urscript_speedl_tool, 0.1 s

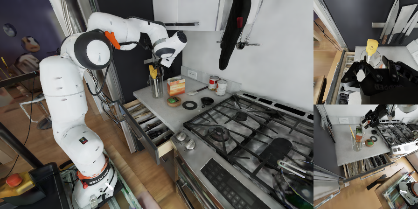R -20 315 955, -42 63 66, 84 -1 54, 62. Camera 593, -6 57 82, 100 10 0

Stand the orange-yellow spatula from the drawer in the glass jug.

speedl(in_tool([0.001, -0.001, 0.003, 0.00, 0.00, 0.00]), a=5)
rq_move(75)
